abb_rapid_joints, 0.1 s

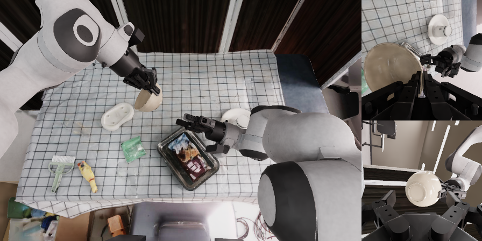R joints 6 29 -8 -134 107 70 55, 492 -7 238, 18 92 35, -20 -31 93, 85. L joints 31 7 -37 -107 -29 104 -28, 544 79 340, -16 -52 -84, -19 -82 54, 5. Camera 214 -24 861, 40 3 -92, 3 -100 -2
T_ROB_R: MoveAbsJ [6.5,29.0,-8.1,-134.3,106.8,69.7,55.4], vmax, fine, tool0;
T_ROB_R: g_MoveTo 84.6;
T_ROB_L: MoveAbsJ [30.9,6.9,-37.4,-107.2,-29.1,104.3,-28.4], vmax, fine, tool0;
T_ROB_L: g_MoveTo 5.3;

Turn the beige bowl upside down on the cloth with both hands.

T_ROB_R: MoveAbsJ [5.2,32.8,-5.4,-132.8,109.8,64.3,56.6], vmax, fine, tool0;
T_ROB_R: g_MoveTo 85.0;
T_ROB_L: MoveAbsJ [31.9,2.8,-37.7,-109.6,-34.9,101.0,-24.0], vmax, fine, tool0;
T_ROB_L: g_MoveTo 0.0;
